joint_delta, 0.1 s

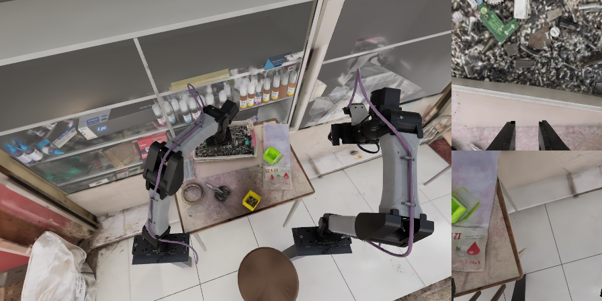R joints -13 74 91 -80 -6 -11, 271 -354 310, 45 1 -89, 0 -100 -1, 90. L joints -36 118 104 -67 -9 -46, 369 80 140, 22 3 -98, 19 -98 1, 14. Camera -144 68 947, 51 -2 -86, -5 -100 0

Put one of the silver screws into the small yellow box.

L486561560480498460498
